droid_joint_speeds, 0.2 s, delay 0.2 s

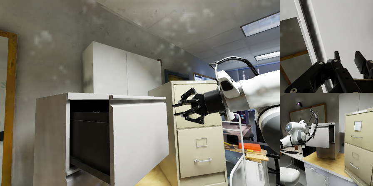R joints 20 -71 -18 -157 -29 165 -64, 404 8 38, 96 17 -21, -25 22 -94, 33. Camera 130 442 73, 75 -66 8, -66 -75 -4

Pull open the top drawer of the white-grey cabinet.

[-0.03, 0.26, -0.01, 0.08, -0.12, 0.43, -0.10, 0.62]
